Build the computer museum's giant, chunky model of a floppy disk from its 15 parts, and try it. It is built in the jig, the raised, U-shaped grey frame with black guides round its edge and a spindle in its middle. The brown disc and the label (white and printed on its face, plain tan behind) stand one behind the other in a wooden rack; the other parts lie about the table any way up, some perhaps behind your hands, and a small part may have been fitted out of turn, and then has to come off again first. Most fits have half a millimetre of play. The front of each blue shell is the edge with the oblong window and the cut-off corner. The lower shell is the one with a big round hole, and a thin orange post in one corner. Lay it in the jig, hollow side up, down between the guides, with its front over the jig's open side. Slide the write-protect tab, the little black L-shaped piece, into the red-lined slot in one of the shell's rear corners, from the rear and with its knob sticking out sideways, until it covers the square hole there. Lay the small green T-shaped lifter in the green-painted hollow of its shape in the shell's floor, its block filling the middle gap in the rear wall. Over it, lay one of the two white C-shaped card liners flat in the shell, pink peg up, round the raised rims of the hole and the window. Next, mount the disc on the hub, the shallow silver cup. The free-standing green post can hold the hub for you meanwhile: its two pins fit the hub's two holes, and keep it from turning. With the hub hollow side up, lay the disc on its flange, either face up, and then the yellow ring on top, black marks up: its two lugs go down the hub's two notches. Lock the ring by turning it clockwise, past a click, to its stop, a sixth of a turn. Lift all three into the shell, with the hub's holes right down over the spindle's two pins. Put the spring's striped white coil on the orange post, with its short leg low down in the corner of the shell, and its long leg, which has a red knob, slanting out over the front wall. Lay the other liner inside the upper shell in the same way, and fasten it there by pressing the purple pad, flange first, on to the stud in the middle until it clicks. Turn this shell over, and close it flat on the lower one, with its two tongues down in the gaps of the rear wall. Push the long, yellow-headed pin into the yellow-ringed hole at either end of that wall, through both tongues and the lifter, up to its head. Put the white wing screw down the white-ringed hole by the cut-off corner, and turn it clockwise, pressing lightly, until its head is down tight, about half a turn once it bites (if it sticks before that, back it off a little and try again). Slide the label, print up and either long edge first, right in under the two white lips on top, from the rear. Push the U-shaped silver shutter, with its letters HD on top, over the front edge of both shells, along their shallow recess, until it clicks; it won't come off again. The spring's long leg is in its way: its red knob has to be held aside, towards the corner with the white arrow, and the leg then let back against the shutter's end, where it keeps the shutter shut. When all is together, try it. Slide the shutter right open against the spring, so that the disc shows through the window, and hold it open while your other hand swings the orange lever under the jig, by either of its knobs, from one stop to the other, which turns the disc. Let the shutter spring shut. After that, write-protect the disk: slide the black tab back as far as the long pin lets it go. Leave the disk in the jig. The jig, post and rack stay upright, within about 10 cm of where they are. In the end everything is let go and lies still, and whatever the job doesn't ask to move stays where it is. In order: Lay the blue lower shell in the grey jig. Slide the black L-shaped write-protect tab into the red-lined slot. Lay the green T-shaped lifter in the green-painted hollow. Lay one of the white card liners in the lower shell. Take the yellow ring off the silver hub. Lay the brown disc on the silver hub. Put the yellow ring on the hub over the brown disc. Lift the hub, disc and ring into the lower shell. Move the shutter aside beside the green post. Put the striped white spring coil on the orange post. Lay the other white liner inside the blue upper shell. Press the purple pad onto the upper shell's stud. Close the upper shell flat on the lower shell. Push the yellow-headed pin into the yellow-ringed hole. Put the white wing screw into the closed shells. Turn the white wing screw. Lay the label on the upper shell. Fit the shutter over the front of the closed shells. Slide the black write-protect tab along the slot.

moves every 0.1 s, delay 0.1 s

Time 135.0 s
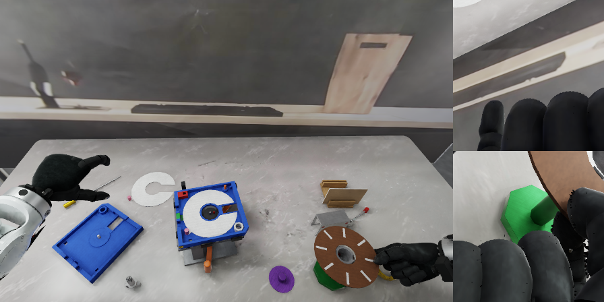C544 R584649313403496526504400500000e613582231 L416622350536585538484465592068e367557237

R500508499
R500508499
R500505499
R500502500
